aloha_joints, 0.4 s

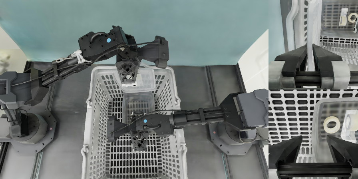R joints 3 21 -1 0 69 2, -28 -21 96, 0 2 -100, 100 3 0, 42. L joints 16 24 -49 7 103 17, 158 7 320, 17 -15 -97, -99 -3 -16, 4. Camera -142 8 840, 40 -2 -92, 0 -100 2
[0.284, 0.416, -0.848, 0.123, 1.806, 0.298, 0.06, 0.051, 0.360, -0.024, 0.001, 1.209, 0.031, 0.66]

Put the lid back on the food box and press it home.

[0.284, 0.416, -0.848, 0.123, 1.806, 0.298, 0.00, 0.049, 0.382, -0.005, 0.002, 1.201, 0.037, 0.66]
